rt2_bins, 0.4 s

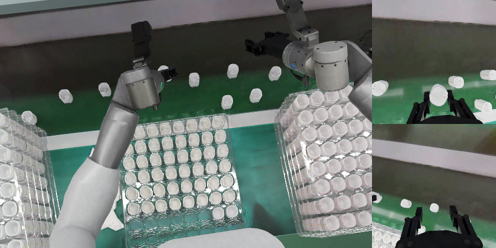R 558 -186 242, 61 30 -73, 31 -94 -13, 47. L 549 44 124, 47 -20 -86, 3 -97 25, 30. Camera 127 38 1160, 26 -3 -96, -12 -99 0

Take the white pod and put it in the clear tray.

0 119 143 148 161 101 148 90 133 107 166 76 127 112 187
